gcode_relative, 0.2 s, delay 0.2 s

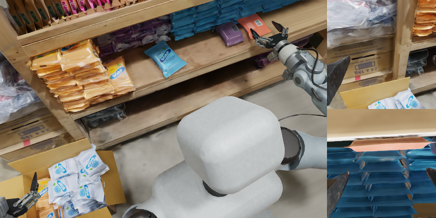R 444 -555 620, 99 -11 -12, 11 99 0, 100. L 300 455 686, 89 -37 -26, -39 -92 -2, 101. Camera -57 180 1458, 39 -22 -90, -49 -87 0

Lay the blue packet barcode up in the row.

T1 G91 G1 X-10.9 Y25.2 Z14.1 A2.6 B-2.4 C2.6 S101.4
